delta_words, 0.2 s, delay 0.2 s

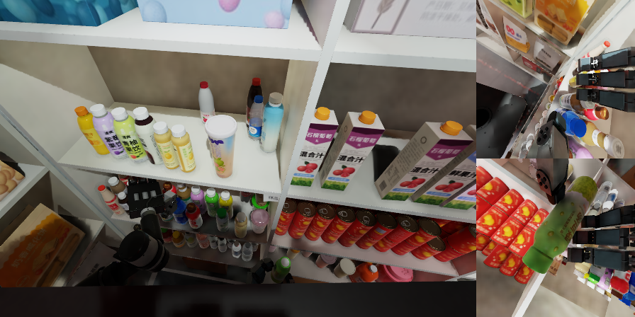R 163 875 214, 49 10 87, 87 6 -50, 27, tips -112 -59 135, -119 -122 125, -81 -124 123, -49 -130 117. L -306 723 390, -10 97 -20, -90 0 44, 54, tips -109 62 134, -116 123 138, -92 142 135, -68 160 126. Base. Camera 951, 0 74 68, 100 0 0

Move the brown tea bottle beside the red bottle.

R right 0 tipaway 0 close 2i500500501m500500500r500501500 L left 28 down 30 away 78 tipaway 1 cw 21 tipleft 6 close 1t500500500i500500500m500500500r500500500 B500500500
